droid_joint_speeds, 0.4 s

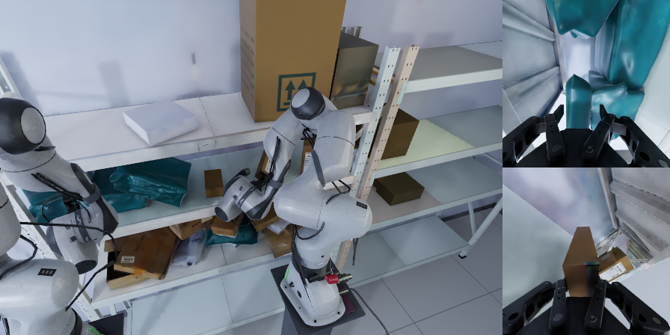R joints -37 57 53 -145 -130 61 106, 493 -406 78, 61 -78 -14, -41 -46 79, 51. L joints -14 12 3 -168 155 91 -91, 489 386 176, 97 24 -2, -2 0 -100, 77. Camera -445 -17 907, 76 -25 -61, -31 -95 0

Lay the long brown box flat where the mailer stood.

[0.26, -0.03, -0.28, -0.06, 0.08, -0.09, -0.32, 0.87, -0.02, -0.01, -0.02, -0.05, -0.05, -0.04, -0.02, 0.14]
